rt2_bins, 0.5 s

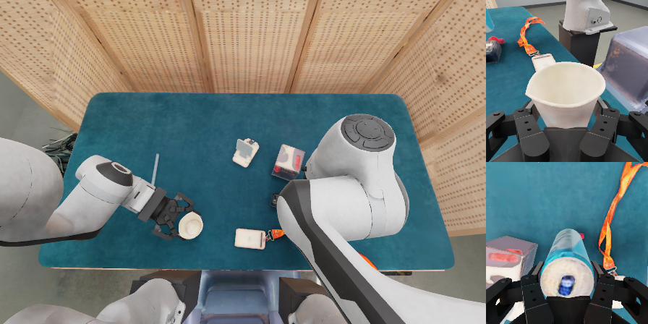R 352 -172 181, -1 -3 -100, -100 0 1, 54. L 234 163 80, -35 -78 -52, -92 39 3, 63. Camera 196 -7 761, 36 4 -93, 9 -100 -1

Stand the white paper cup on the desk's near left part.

0 109 169 128 128 129 128 214 120 158 128 128 128 128 64
